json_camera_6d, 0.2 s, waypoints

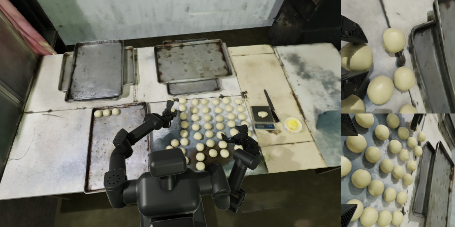R 394 109 1312, -38 -36 85, 88 -42 21, 108. L 12 -26 1518, 20 -30 93, 97 23 -13, 53. Camera 1347, -1 -48 -88
{"right": {"position": [0.394, 0.109, 1.312], "rotation": [-0.281, -0.835, -0.474, 0.883, -0.418, 0.212], "gripper": 0.108}, "left": {"position": [0.012, -0.026, 1.518], "rotation": [0.172, -0.928, -0.331, 0.965, 0.226, -0.131], "gripper": 0.053}}

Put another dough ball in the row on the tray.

{"right": {"position": [0.394, 0.109, 1.312], "rotation": [-0.281, -0.835, -0.474, 0.883, -0.418, 0.212], "gripper": 0.108}, "left": {"position": [0.000, -0.044, 1.488], "rotation": [0.167, -0.927, -0.337, 0.966, 0.223, -0.135], "gripper": 0.051}}
